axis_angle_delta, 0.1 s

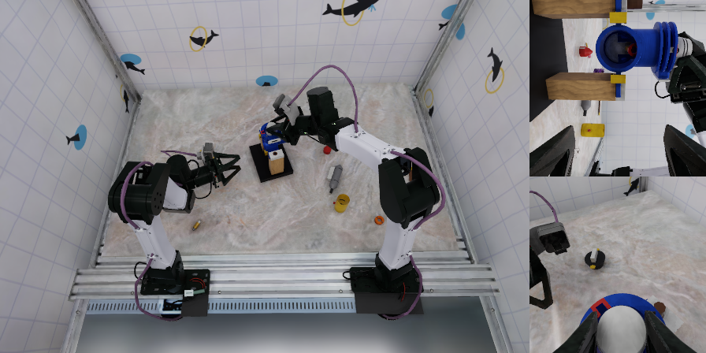R 420 11 199, 33 85 -42, 92 -38 -6, 31. L 339 128 121, 41 -91 -6, 2 -6 100, 59. Camera -174 2 945, 49 4 -87, 0 -100 -4

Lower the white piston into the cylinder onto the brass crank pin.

right position: 0.1 0.2 -0.5; rotation: -0.74 0.61 0.28 1.2; gripper: 2.4
left gripper: 6.0
